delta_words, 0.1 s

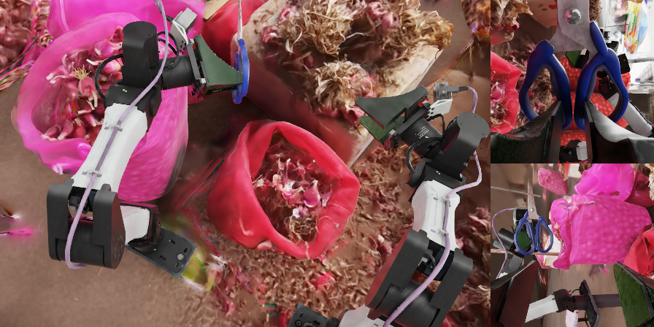R 236 864 411, -60 14 79, 27 96 4, 86. L -13 819 454, 93 19 30, 24 -96 -14, 22. Camera 1385, 0 94 33, 100 0 0

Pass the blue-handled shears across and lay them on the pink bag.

R right 12 up 9 near 11 tipaway 5 cw 4 tipright 10 open 1 L left 35 down 1 near 4 tipaway 4 ccw 6 tipleft 5 close 22
